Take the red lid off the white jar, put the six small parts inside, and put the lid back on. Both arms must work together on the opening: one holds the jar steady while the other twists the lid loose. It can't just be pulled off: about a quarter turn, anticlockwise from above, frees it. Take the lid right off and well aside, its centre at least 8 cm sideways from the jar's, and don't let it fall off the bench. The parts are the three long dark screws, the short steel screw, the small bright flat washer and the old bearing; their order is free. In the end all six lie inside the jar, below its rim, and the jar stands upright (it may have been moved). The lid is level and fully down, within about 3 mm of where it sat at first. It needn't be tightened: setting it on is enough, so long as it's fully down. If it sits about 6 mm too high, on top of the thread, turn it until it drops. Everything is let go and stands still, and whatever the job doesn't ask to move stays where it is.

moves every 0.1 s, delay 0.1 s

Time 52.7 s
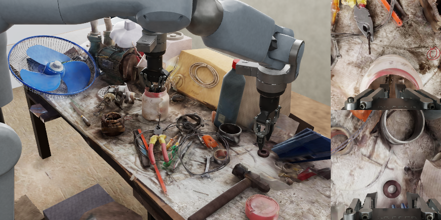C531 R570648455504600508560491579046e500533400 L493641512502600499407502536011e414538540

R499505500
R500505500
R500506500
R499508500
R500505500
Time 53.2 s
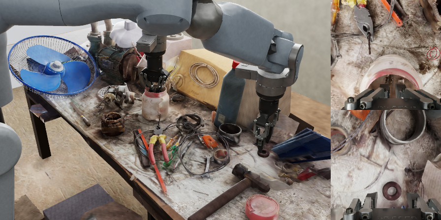C531 R570651455504600508560491579046e500535401 L493641512502600499407502536011e414538540

R500505500
R500506500
R499507500
R499506500
R500506501
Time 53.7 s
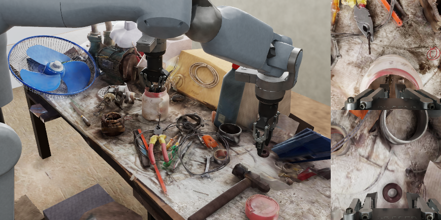C531 R570653455504600508560491579046e500536403 L493641512502600499407502536011e414538540

R500507501
R500505500500500500460
R500502499500500500460e500497503
R500501499500500500465e500496503
R499501498500500500483
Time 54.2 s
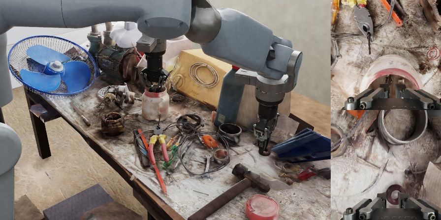C531 R571655456504600509560490579010e500537404 L493641512502600499407502536011e414538540

R499501499
hold
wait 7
R498495500498494496500
R497489500497488492500
R495488504496485491514
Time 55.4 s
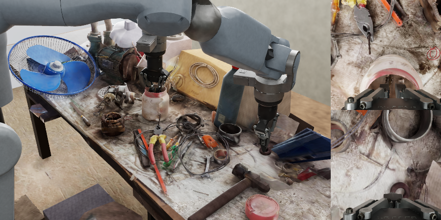C531 R571654455508599508556489582000e500535403 L493641512502600499407502536011e414538540

R494493505495485491509
R494496505495485491516
R494496504495485491509
R495496503494486491515
R496497504493486491511
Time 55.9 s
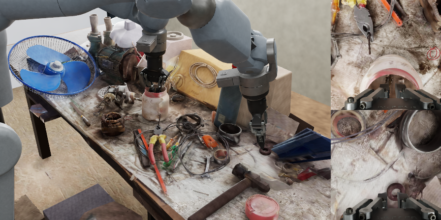C531 R570650456526597502528490596019e500526399 L493641512502600499407502536011e414538540

R497498504493486491516
R497498505493486491511
R498498504493486491516
R498498504493485492511
R498499503496491495507
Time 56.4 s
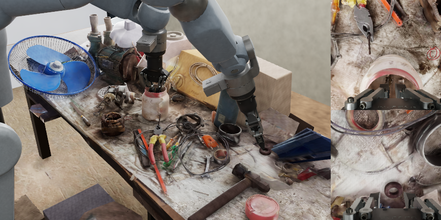C531 R570649457539592499505499600040e500522401 L493641512502600499407502536011e414538540

R498499502499498498500
hold
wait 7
R502502500
R503505500
R503506500
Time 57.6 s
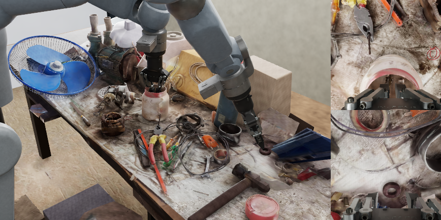C531 R570650458542591499500501600044e500521402 L493641512502600499407502536011e414538540

R503506500
R503506501
R503506500
R503506499
R503506500
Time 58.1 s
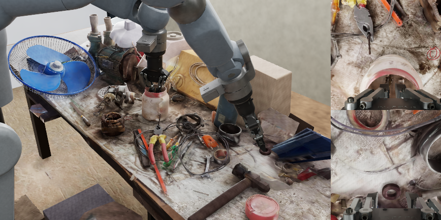C531 R571652458543590499500501600044e500523403 L493641512502600499407502536011e414538540

R503506500
R503506500
R503506499
R502506499
R502505500
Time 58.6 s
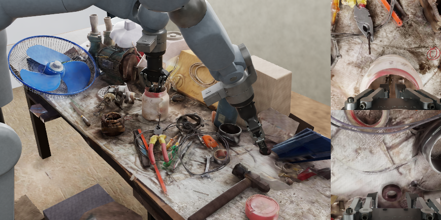C531 R573654458543590499500501600044e500525405 L493641512502600499407502536011e414538540

R502504500
R502504500
R502505499
R501504500500500501460
R500502500500500501460
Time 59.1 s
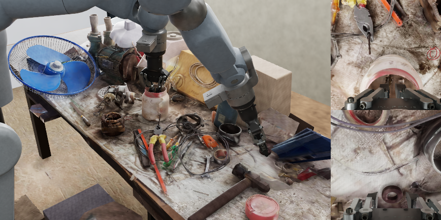C531 R573656458542591499500502600033e500527406 L493641512502600499407502536011e413538540

R500501500500500500467
R500501499500500500468
R500501500500500500468
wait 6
R498497499 L500485500
R495493499 L500470500
R495489499 L503460501
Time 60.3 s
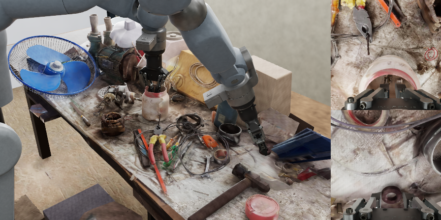C531 R573656458542591499500502600033e500526406 L492638512501600499407502535011e413536540

R497492500 L502475500
R497492500 L499476500
R496490499 L495470500
R496488500 L498462502
R497477500500500501490 L494474503499495498500
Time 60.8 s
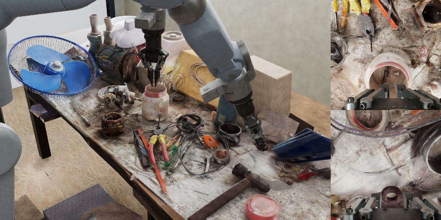C531 R571652458542591499500502600033e500523403 L492623512502600499406502535011e410528543

R498467499 L489487504499490497500
R501466501500500501490 L488494504499491497500
R496468502500500502490 L487496501499491497500
R493466502500500503490 L486498503499489497500e482490514
R494461503 L484500505499489496500e480491515
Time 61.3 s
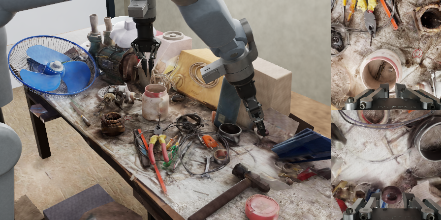C531 R569637458539592498500503600033e498515399 L487617515507600498402507519011e403524550

R496475503 L490500503500494498500
R486483505501500503490 L484501503499491497500
R475484505500500506490 L479501506498485495500
R470484510501499505490 L473502510498483495500
R467490511501499505490 L473503505498484495500
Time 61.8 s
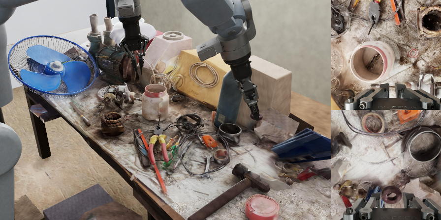C531 R562626460534594498500502600033e496508394 L478617519515599499401515496011e391521557

R463497510500499505490 L473503504498484494500
R464497511500499504490 L473503505497483494500
R463498512500499504490 L471503505496484495500e480436495
R464498513500500505490 L469499518498483495500e475441495
R465498516500500505490 L465501520498483495500
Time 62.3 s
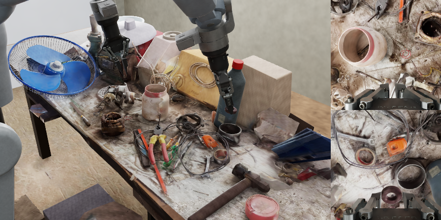C531 R545625465526597498499502600033e496505394 L465619522526597499410523464011e377512563

R467498518500499504490 L465503513496484495500
R468498520500499504490 L466505509495484495500
R469499520500499504490 L468505510495484495500e462497506
R470500522500499504490 L472509508495484495500e466504506
R470501522499499504490 L477512507495484494500
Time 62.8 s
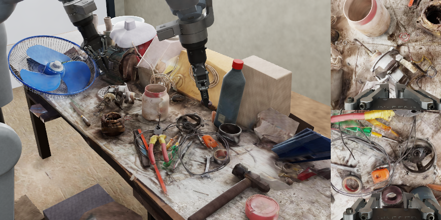C531 R527625475518598498498502600033e495504400 L448621531537593502431528434011e358507566

R472500524500500504490 L480522504495488496500
R473500525500500505490 L481530502496491498500e493511504
R476500525500500504490 L489534500497493498500e508507501
R477500527500500504490 L495535500497494499500
R477500527500500504490 L498536500497494499500
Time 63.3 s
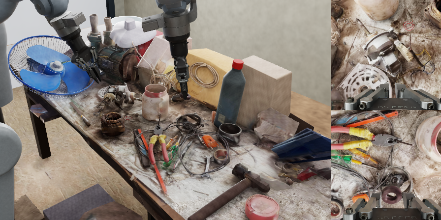C531 R514625486511599498498503600033e495505410 L442633532542591502444528422011e352512568

R478500528500500504490 L499536502498494498500
R478500527500500504490 L498522501498496499500e516503499
R478500527500500503490 L498509501e516489496
R480500525500500503490 L503498504
R483500522500500503490 L501500503
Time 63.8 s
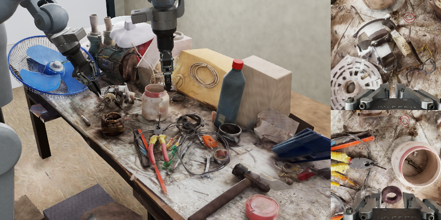C531 R502625500504600497497503600033e494507421 L441644532543590502449526418011e358516569

R488500517
R493499510 Le511489496
R494499508500500502490 Le513487495
R494499508 L501499503
R493500509 L500500502
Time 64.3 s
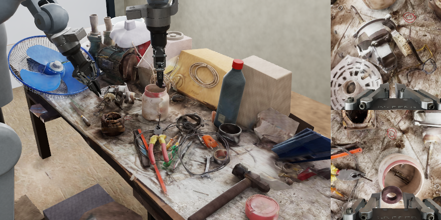C531 R497626507500600497497503600033e493509428 L441644532543590502449526418011e361513567

R494500507 L501500501
R495499505500500501490 Le508493497
R496499505 Le509491496
R497499505 L501499503
R496500505500500501490 L501499502
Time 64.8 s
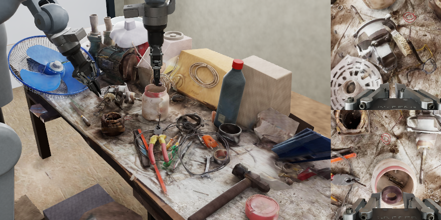C531 R494626510499600498497502600033e493509430 L441644532543590502449526418011e363511567

R497499505
R498499503
Re502504499
Re502504498
hold
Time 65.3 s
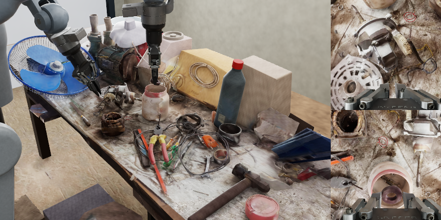C531 R493626511498600498496502600033e493511431 L441644532543590502449526418011e363511566

hold
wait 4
R501508500
R501516500
R499521499
R499521500
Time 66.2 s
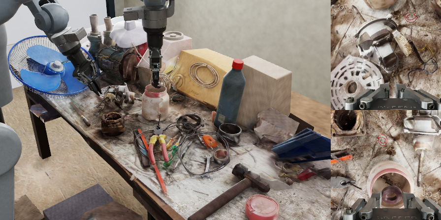C531 R493629511498600498497502600033e493513431 L441644532543590502450526418011e363511566

R499512500
R499511500
R500512501
R499514499
R499508499
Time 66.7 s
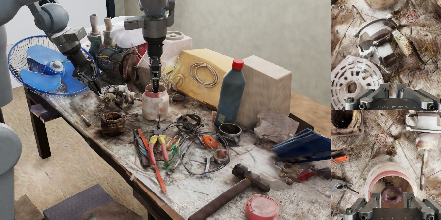C531 R493637511498600498497502600033e493517433 L441644532543590502450526418011e363511566

R499506500e502509500
R500506501e502510500
R499508500
R499507500
R499507501
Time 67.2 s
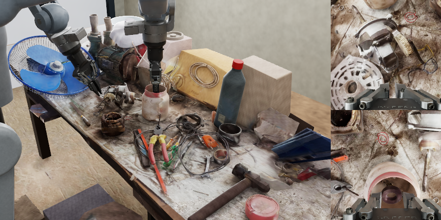C531 R493639511498600497497502600033e494520433 L441644532543590502450526418011e363511566

R499507501
R499505500
R499502500500500501514
R499501500500500501505
hold
